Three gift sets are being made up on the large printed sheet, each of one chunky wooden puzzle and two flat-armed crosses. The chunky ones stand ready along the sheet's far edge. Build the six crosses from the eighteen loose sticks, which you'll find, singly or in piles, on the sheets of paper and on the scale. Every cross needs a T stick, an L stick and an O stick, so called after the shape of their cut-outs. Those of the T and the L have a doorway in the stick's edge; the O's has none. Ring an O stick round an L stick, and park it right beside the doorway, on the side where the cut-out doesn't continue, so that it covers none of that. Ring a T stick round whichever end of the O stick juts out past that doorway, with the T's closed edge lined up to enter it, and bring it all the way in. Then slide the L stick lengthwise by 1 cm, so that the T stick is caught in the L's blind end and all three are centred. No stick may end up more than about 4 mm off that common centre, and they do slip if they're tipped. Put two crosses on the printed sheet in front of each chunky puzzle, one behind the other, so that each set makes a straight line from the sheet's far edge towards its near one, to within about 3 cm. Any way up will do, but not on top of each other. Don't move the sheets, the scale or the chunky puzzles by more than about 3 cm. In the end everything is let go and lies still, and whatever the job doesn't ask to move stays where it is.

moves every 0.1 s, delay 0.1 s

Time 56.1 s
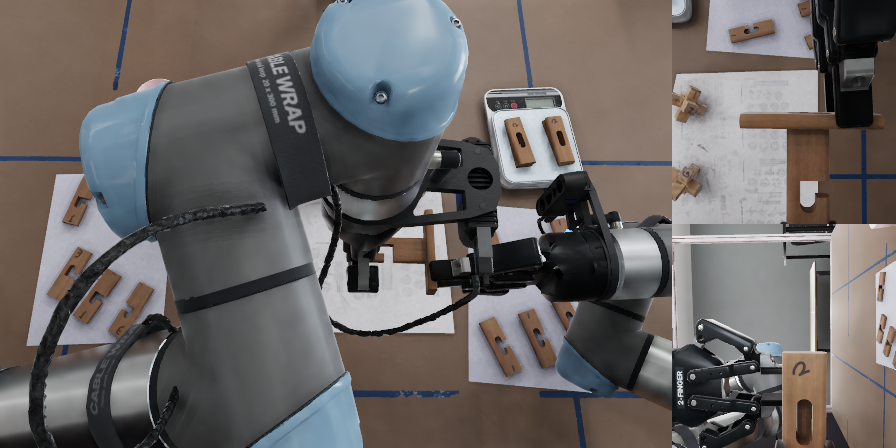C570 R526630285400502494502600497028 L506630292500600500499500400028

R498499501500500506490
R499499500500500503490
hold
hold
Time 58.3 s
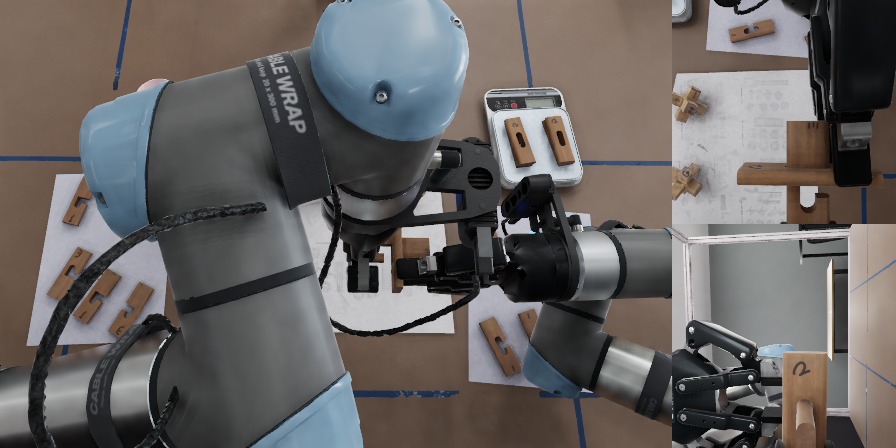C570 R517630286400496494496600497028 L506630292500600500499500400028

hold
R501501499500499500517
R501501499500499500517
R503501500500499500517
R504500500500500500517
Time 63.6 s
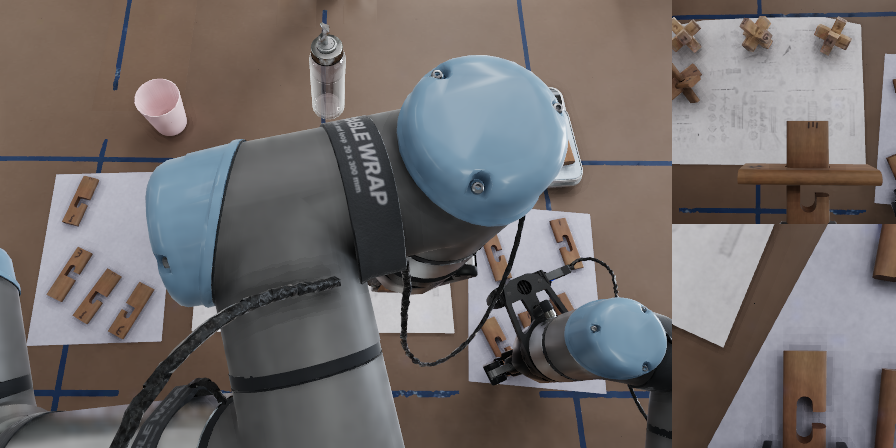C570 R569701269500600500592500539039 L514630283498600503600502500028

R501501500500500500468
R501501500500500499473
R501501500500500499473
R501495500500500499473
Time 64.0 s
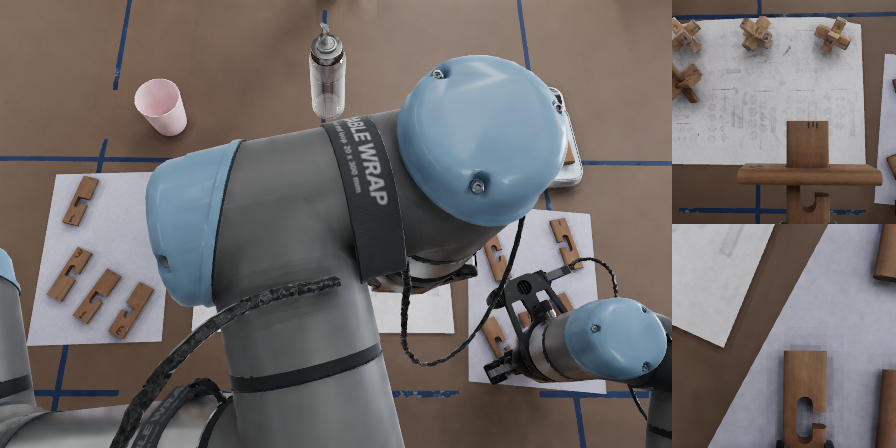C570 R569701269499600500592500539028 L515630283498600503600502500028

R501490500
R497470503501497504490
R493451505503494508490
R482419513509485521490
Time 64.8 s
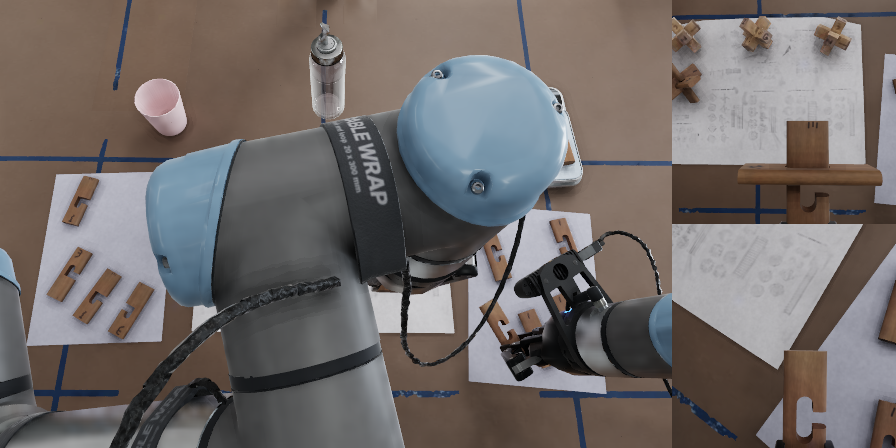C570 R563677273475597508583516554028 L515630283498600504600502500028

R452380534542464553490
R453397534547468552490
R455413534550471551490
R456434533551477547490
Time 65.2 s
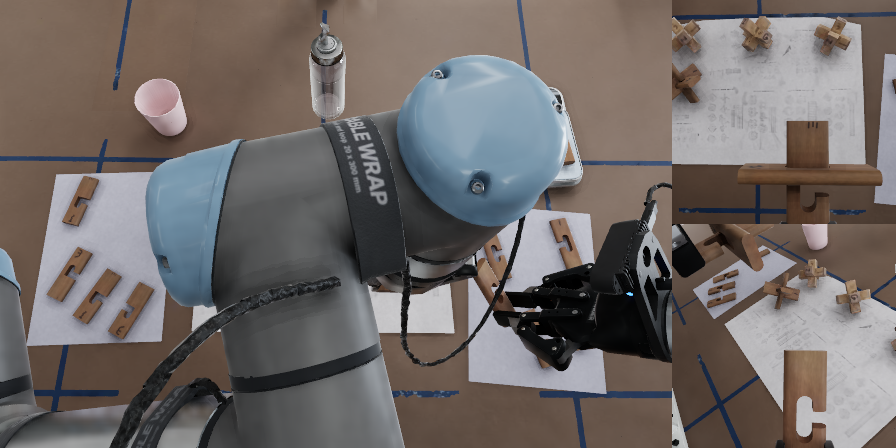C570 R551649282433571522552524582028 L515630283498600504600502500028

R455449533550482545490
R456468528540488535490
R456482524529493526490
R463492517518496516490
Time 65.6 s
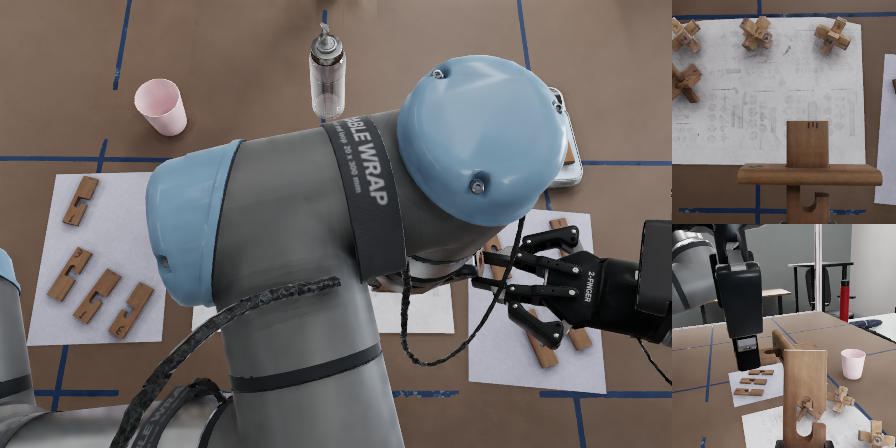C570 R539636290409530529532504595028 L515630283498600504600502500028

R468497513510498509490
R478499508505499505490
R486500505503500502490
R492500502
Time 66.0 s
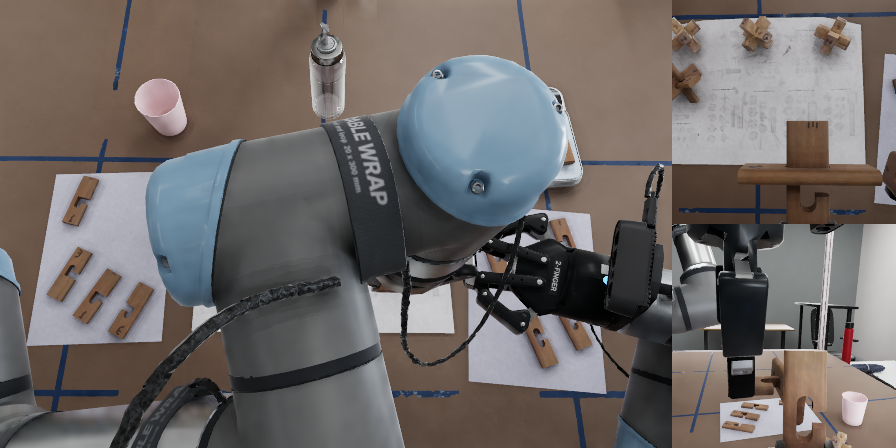C570 R532635293406517530529496596028 L515630283498600504600502500028

R496500501
R498500500
hold
hold
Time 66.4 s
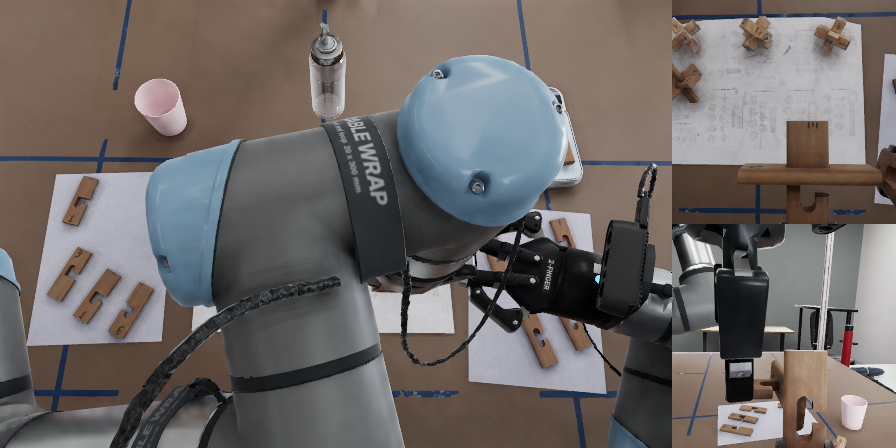C570 R530635293406516530530495595028 L515630283498600504600502500028

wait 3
R499500500
R498500499499499501490
R496500499
R495501498
R495502498
R495503499499499501490
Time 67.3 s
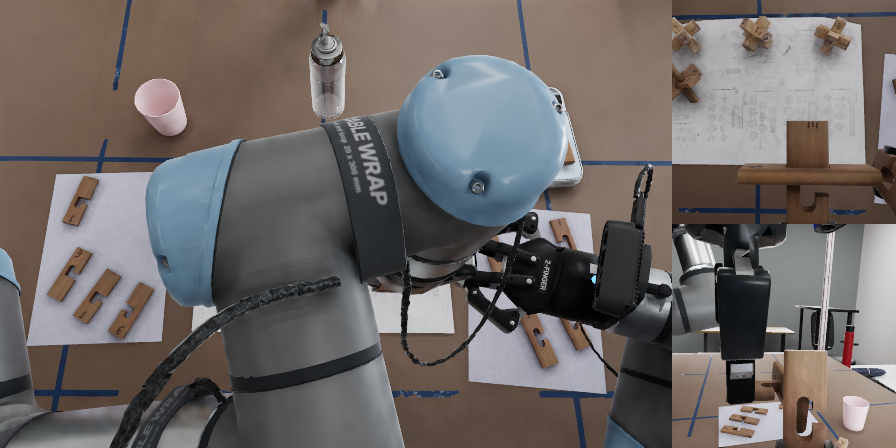C570 R529635293406516530529495596028 L515630283498600504600502500028

R496503500
R497503501
R498503501
R499503502
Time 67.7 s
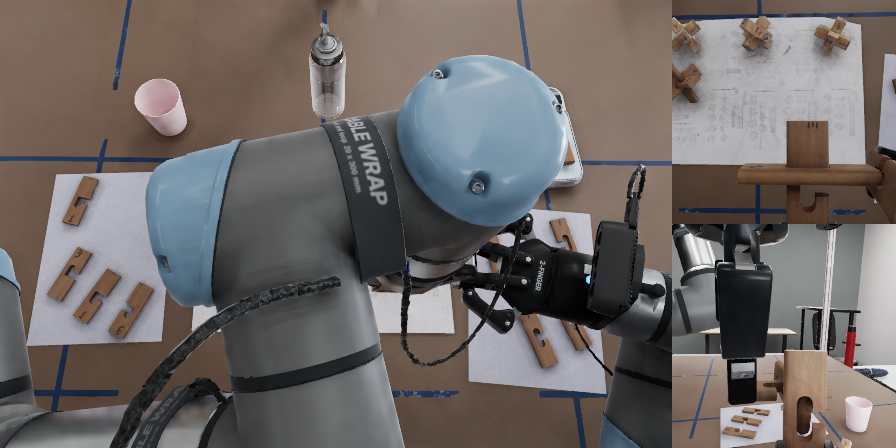C570 R528636293406516529529496596028 L515630283498600504600502500028

R500503503499499501490
R500502503499497502490
R499502503499495503490
R499501503499493504490
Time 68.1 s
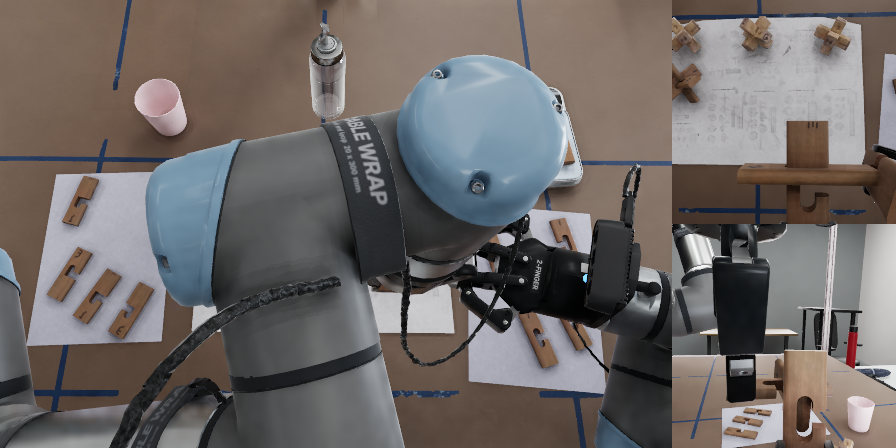C570 R528636293405515528528497596028 L515630283498600504600502500028

R498501502499491505490
R498501502499490506490
R497500502499490506490
R497500502499490506490
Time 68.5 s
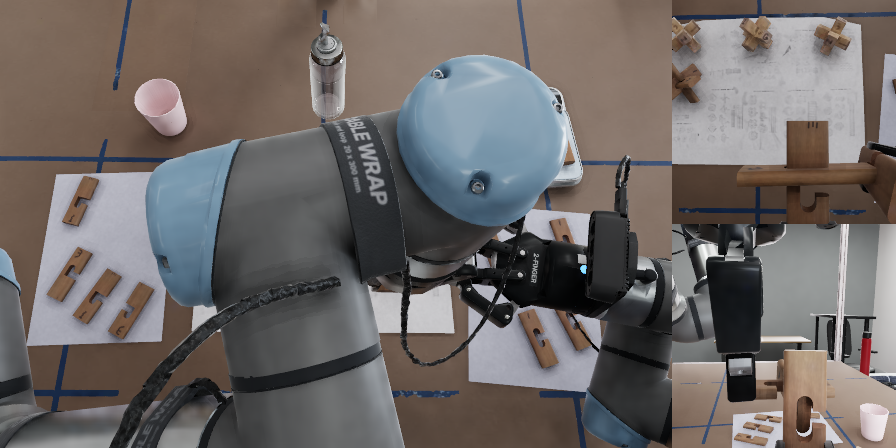C570 R527637294403512521521499598028 L515630283498600504600502500028

R497500502499492505490
R498500502499493504490
R499500502500495503490
R500500501500497502490
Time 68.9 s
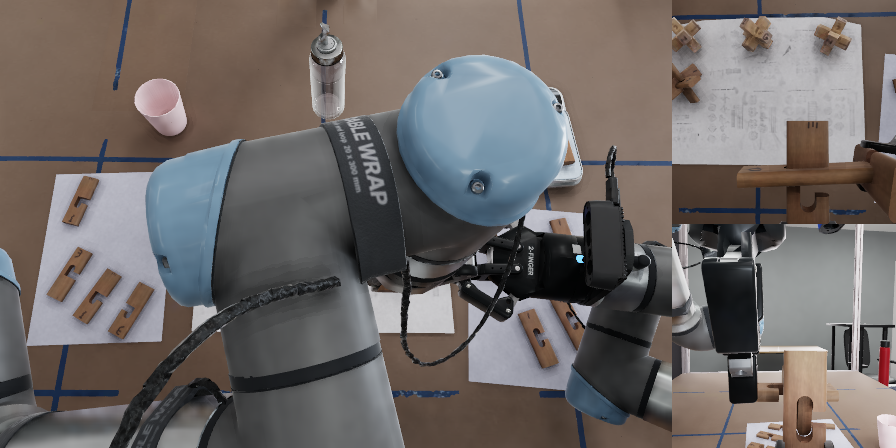C570 R526637294401507514514500599028 L514630283498600504600502500028

hold
hold
hold
hold
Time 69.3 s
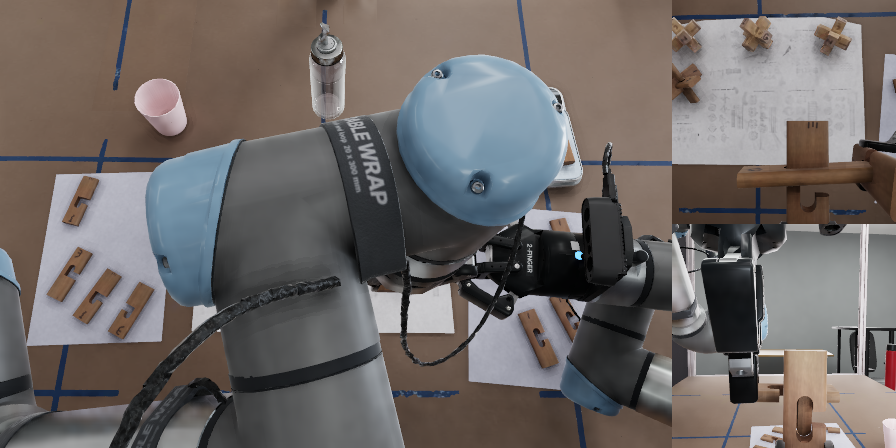C570 R526637294401506512512501599028 L514630283498600504600502500028

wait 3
R499500500500498501490
R499500500500496502490
R497500500500491505490
R496499500500487507490
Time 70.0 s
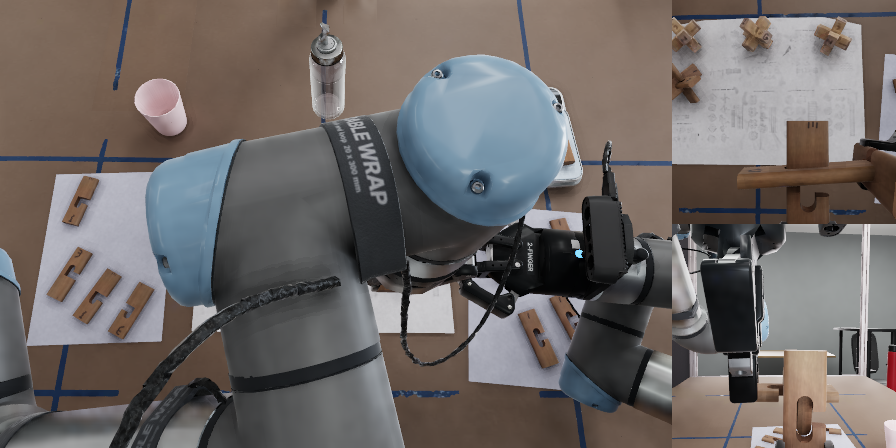C570 R526637294401505510510501599028 L514630283498600504600502500028

R494499500499486507490
R492499500499487507490
R488499499499492505490
R484500498499497503490
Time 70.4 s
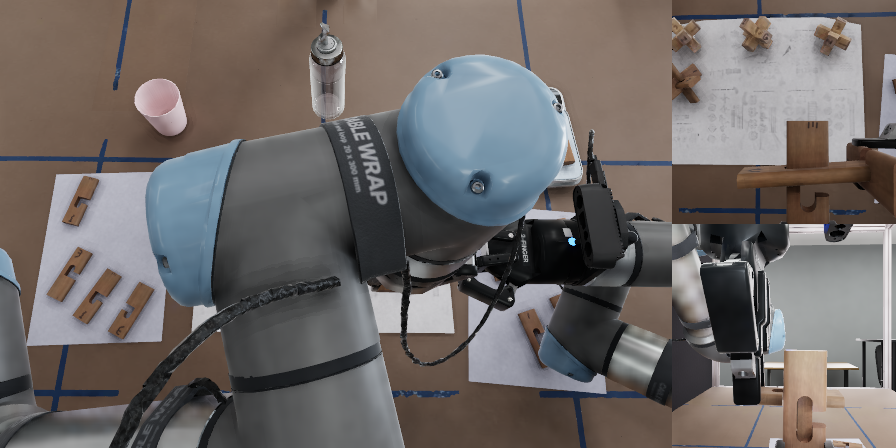C570 R525637294400500501501501600028 L515630283498600504600502500028

R483500498499501501490
R483500498
R485500498
R487499498
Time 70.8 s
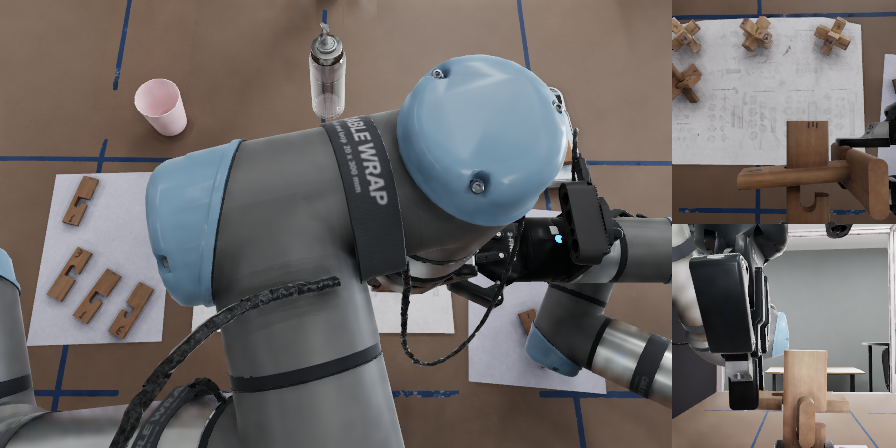C570 R522637294400498499498502600028 L515630283498600504600502500028

R489499499
R490499499
R492499499
R493499499
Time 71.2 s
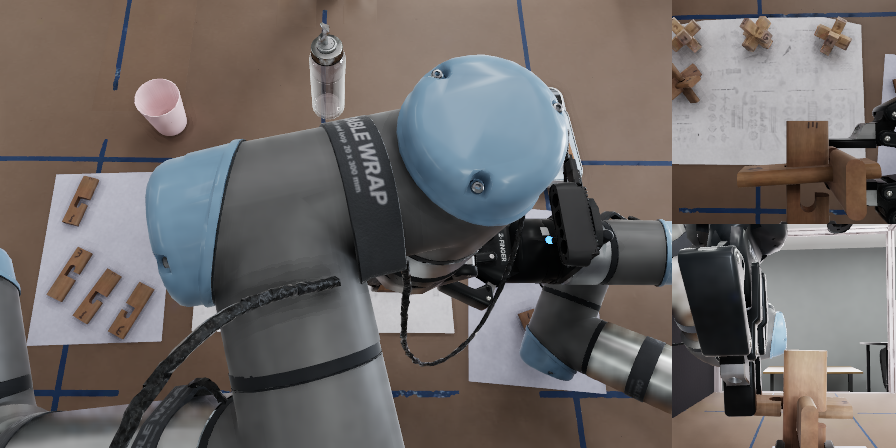C570 R519637294400498500500502600028 L514630283498600503600502500028

R494499499
R494499499
R495499499
R497500499
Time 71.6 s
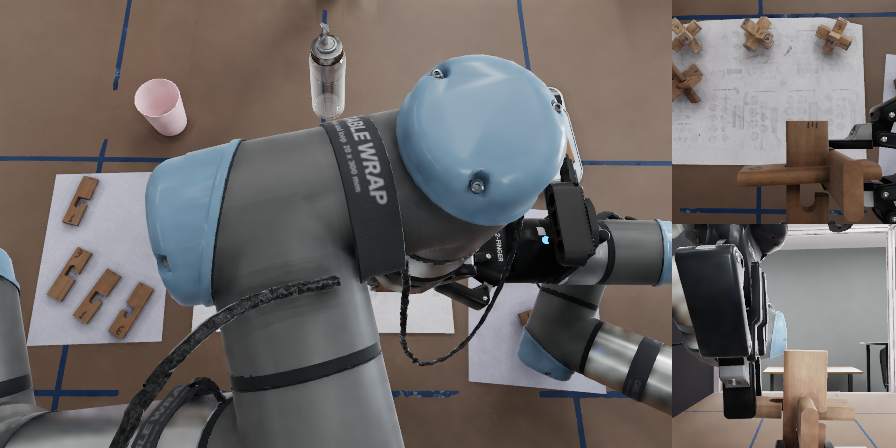C570 R518636294400498500500502600028 L514630284497600504600503500028

R497500499
R498500499
hold
hold
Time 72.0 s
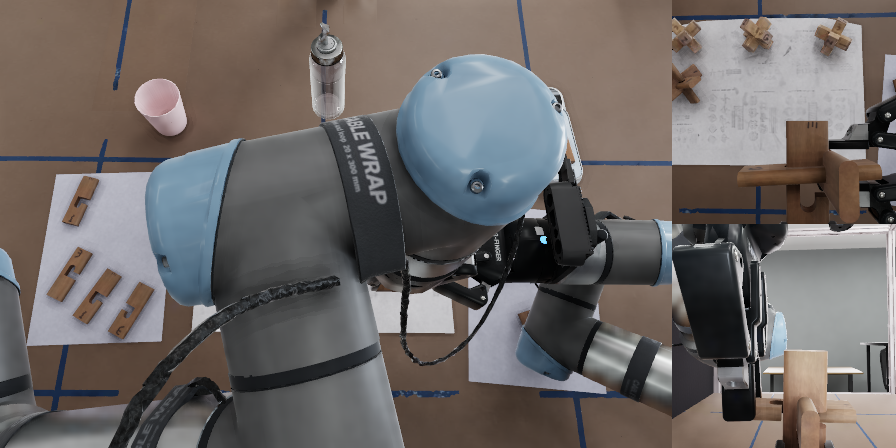C570 R518636294400498500500502600028 L514630284498600504600502500028

R497500499
R495500500500500498490
R491500500
R489499500500499497490
R490499500500499497490
R492498500 L501500500
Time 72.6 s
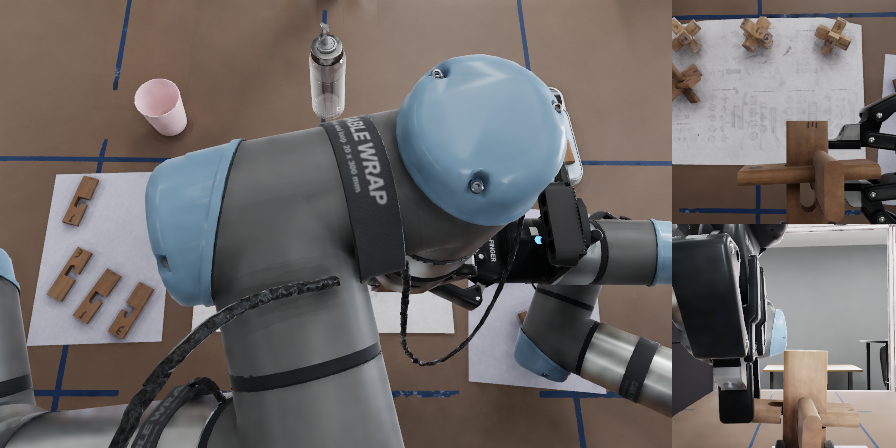C570 R516637294400500500500503600028 L514630283498600504600502500028

R495498500 L501500502
R497498501 L500500505
R499498501 L500500507
R500498501 L500499510
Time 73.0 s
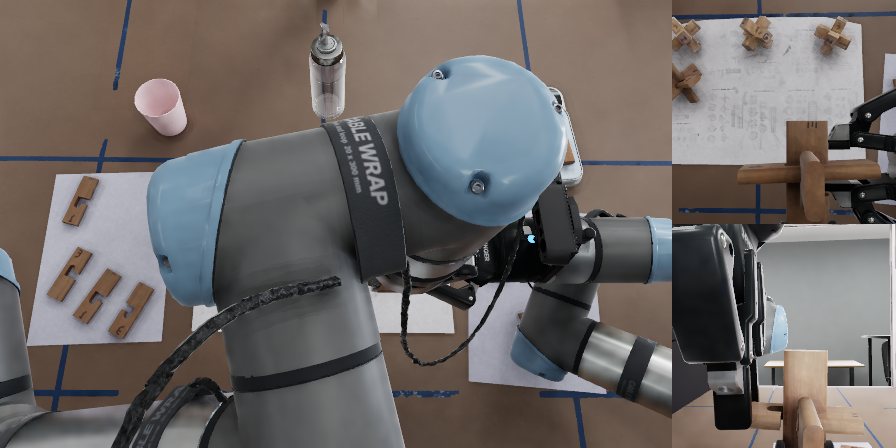C570 R514637294400501499499503600028 L514630283498600503600502500028

R500498501 L500499510
R500498500 L501499508
L501499506
L501499504
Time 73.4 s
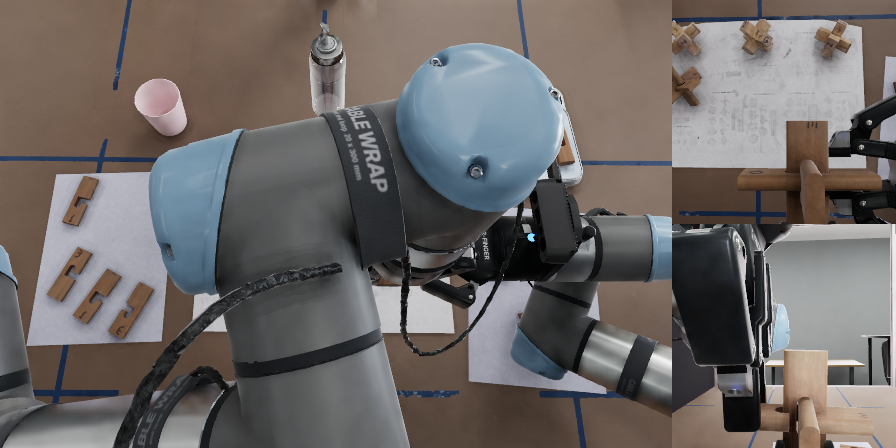C570 R514636294400502499499503600028 L514630285498600503600502500028

R500499499500499500514 L500499503
R501499499500499500513 L500499503
R509499500500499500513 L500499502
R517499500500500500513 L500499502
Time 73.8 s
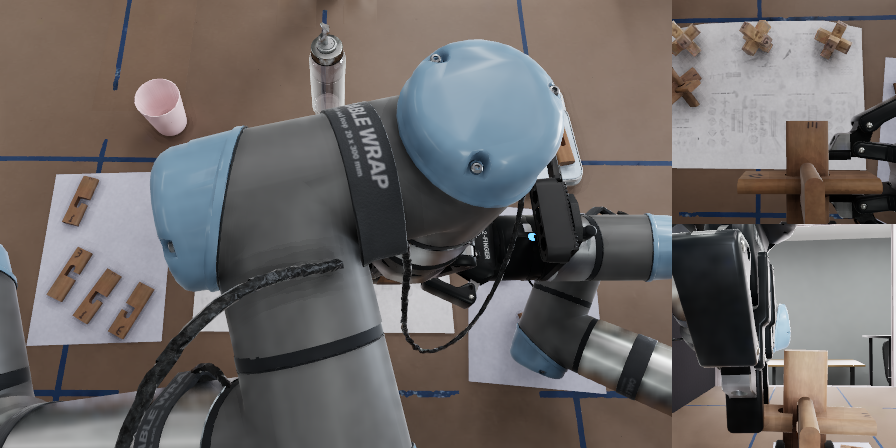C570 R514636294400502498498502600028 L515630286498600503600502500028

R522497500500500496495 L500499502
R524496501500501492483
R519491501500501484483
R513486501500501478483
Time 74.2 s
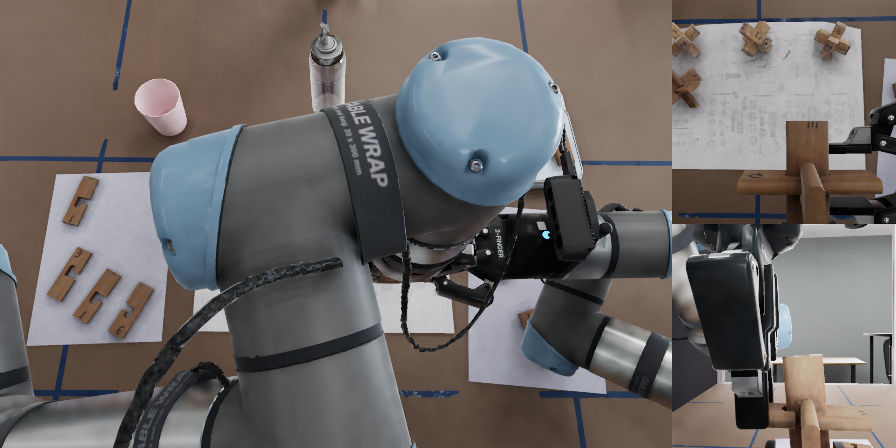C570 R518635294400504498498502600035 L515630286498600503600502500028

R508484500500501476495
R505484500500501476500
R504489500499501483500
R503493500499501489500
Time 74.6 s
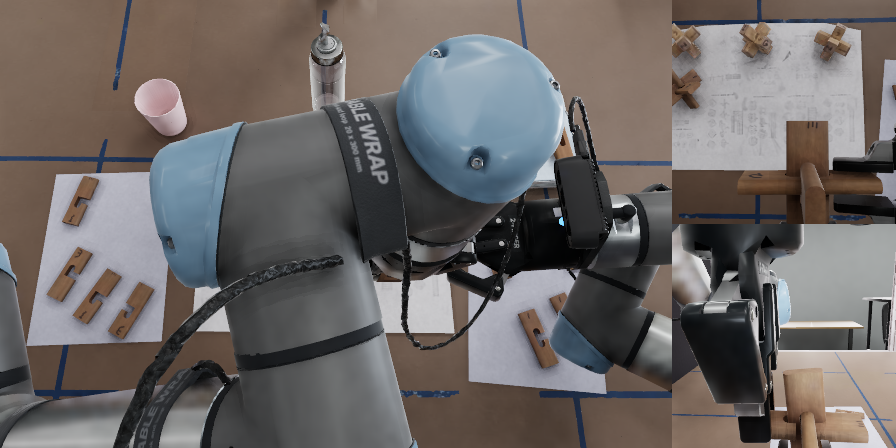C570 R520631294403522499499502600024 L515630286498600504600502500028

R503497500499500494476
R502500500500500497476
R502501500500500498476
R502502500
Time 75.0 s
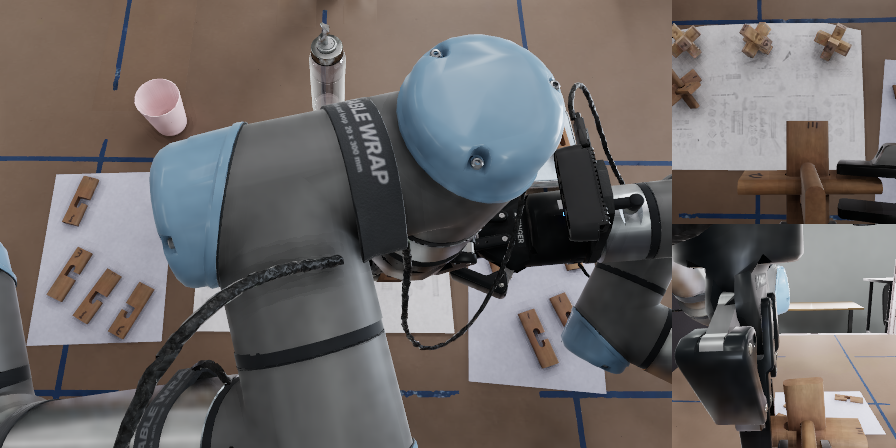C570 R521630294404529499500503600018 L515630286498600504600502500028

R501502500500500499488
R501502500500500500490
R501502500500500500490
R501501500500500500490
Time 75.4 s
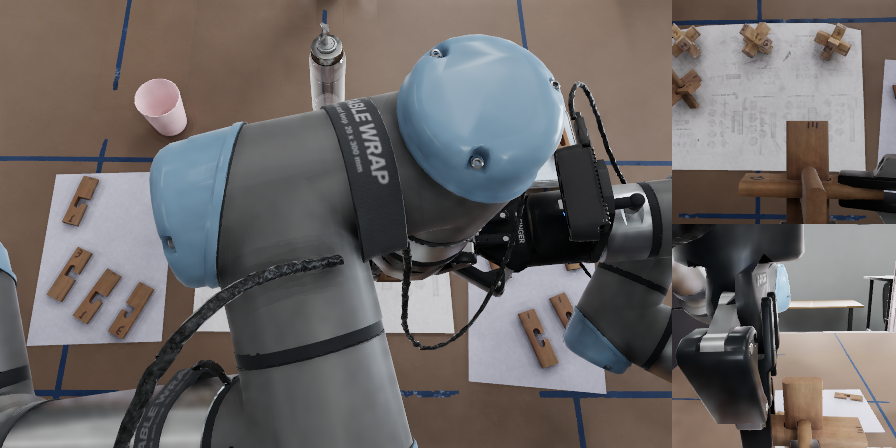C570 R521630294404530499500502600010 L515630286498600504600502500028

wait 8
L500500500500500500518
L500500500500500500518
L500498499500500500518
L500497499500500500518
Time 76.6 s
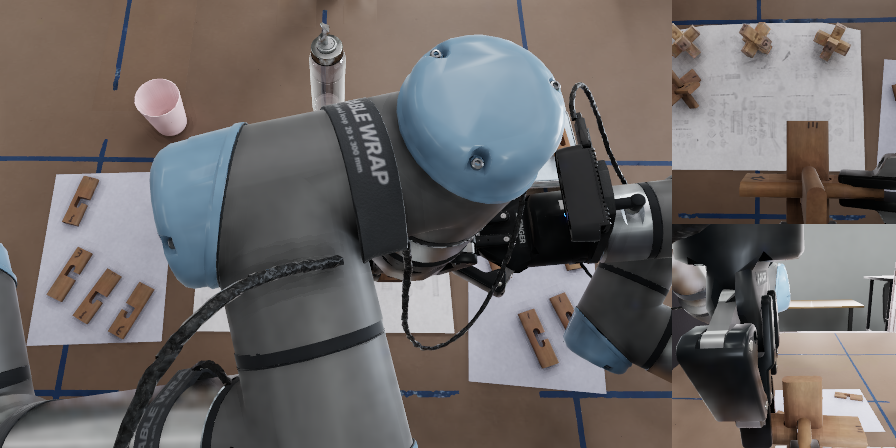C570 R521630294405530499500502600010 L515630286498600504600502500028

L499489495500500500518
L500481492
L490477494500501500500
R499499500 L481477496500503500500
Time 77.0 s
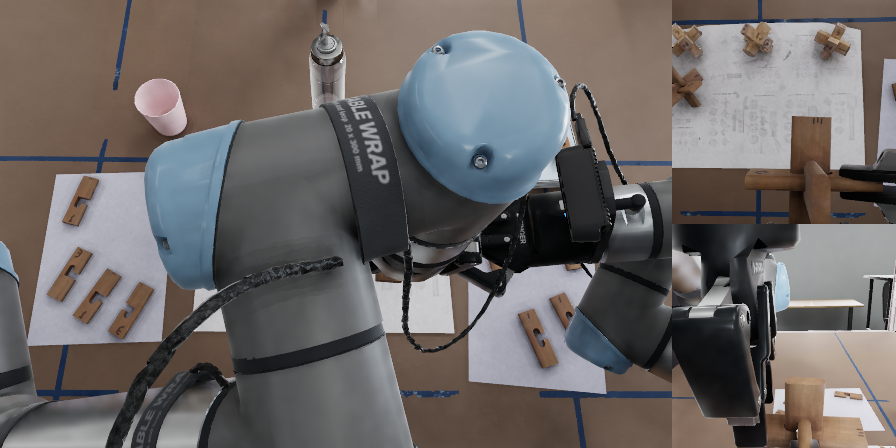C570 R521630294405530499500503600010 L514628285498600503600502500046

R491501500497500498490 L460485505500505500500
R483503500493500496490 L441493513499508500500
R467509501487499491490 L424506518499509500500
R453514500481499487490 L414515520499510500500
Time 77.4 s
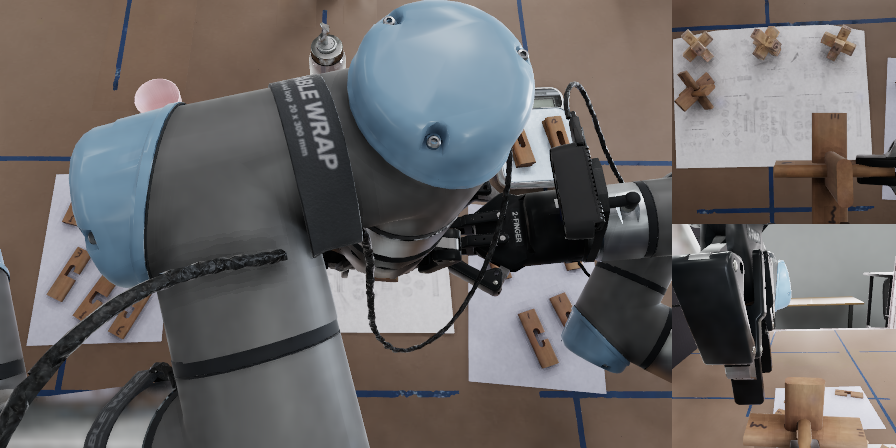C570 R520631295405531498500505600010 L507624286498600503600502496046

R441524500476499483490 L409524518499511500500
R434533500473499481490 L407531516499511500500
R430544500472500479490 L406539511499512499500
R428552500472501478490 L405545507499512499500
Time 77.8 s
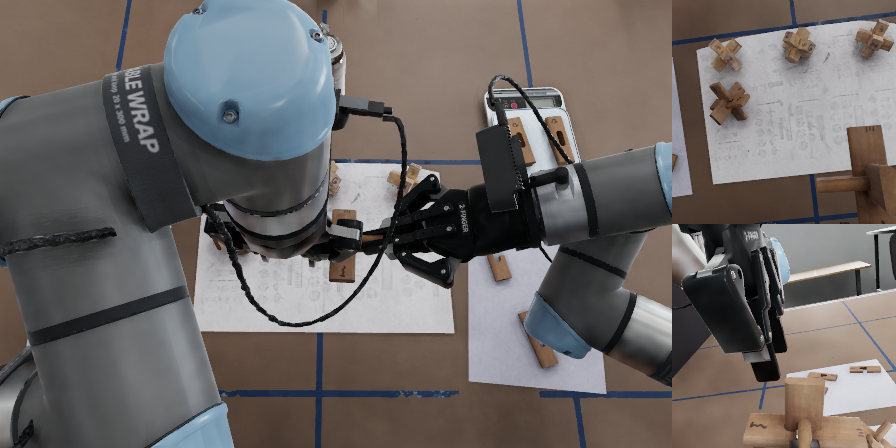C570 R507636295410542491501522597010 L486629290498600503599502487046

R427562500472502476490 L404553502499512499500
R427569499473503476490 L404559497499512500500
R426578499473504475490 L404567492499512500500
R426585499474505474490 L404573488499512500500
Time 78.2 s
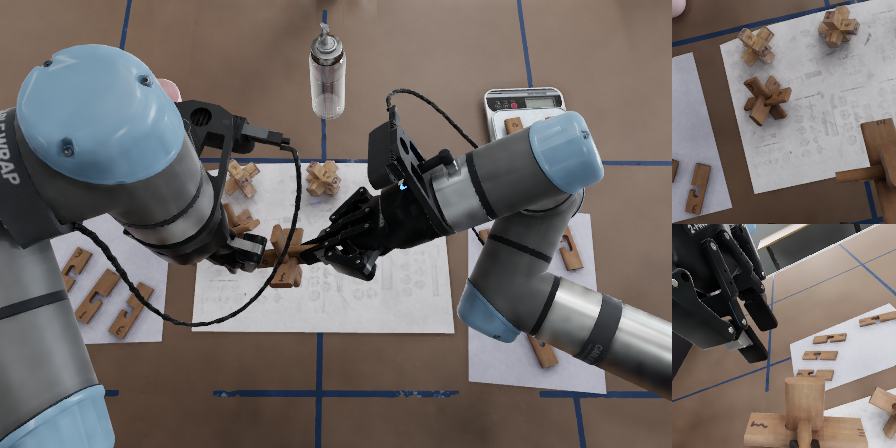C570 R489650296419555481509543590010 L463642291499600502597501477046

R431588499476505475490 L406578483499511500500
R435590498478505476490 L408581479499511499500
R448582498483504481490 L409589473499511499500
R460574497487503485490 L408595469499511499500
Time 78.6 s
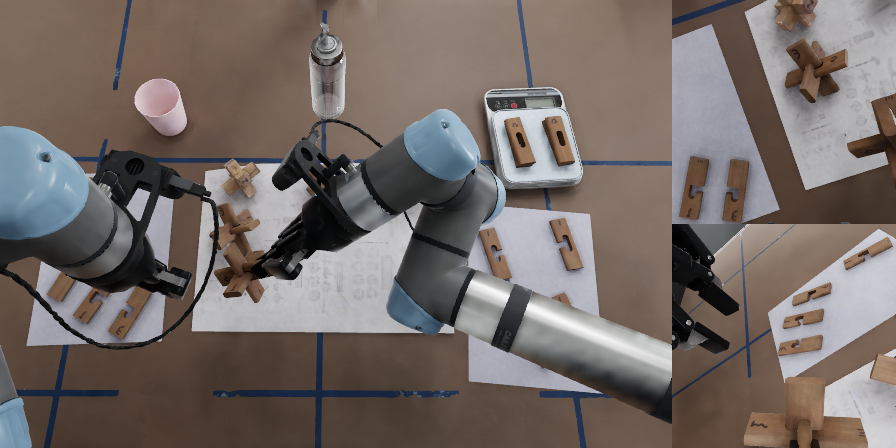C570 R473671296431566472523557579010 L441660288499600501595501468046

R474557497492502490490 L418590470499510500500
R485544497495501494490 L427581472499509500500
R492529497497501497490 L448558479499506500500
R496519498 L465538486499504500500
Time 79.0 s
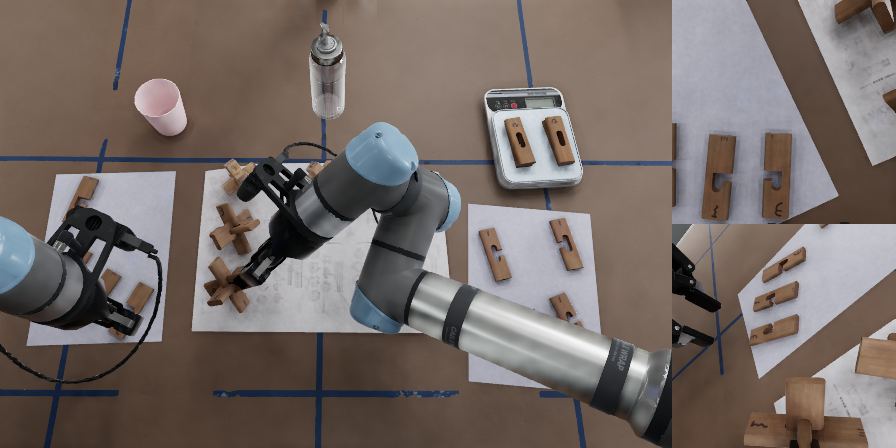C570 R465686296437570467530561573010 L421682281500600500592500460046

R497511498 L480521492
R498506498 L489511496
R498503498500500500522 L494505498
R498502498500500500522 L496503499
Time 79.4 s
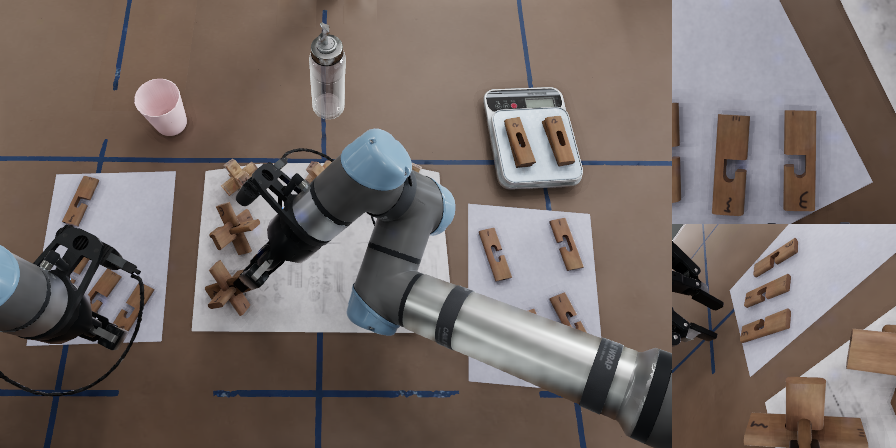C570 R465690296437571467531562572010 L415689279500600500591500458046

R499501499500500500522 L498501499
R499500499500500500522
R500500500500500500515
hold
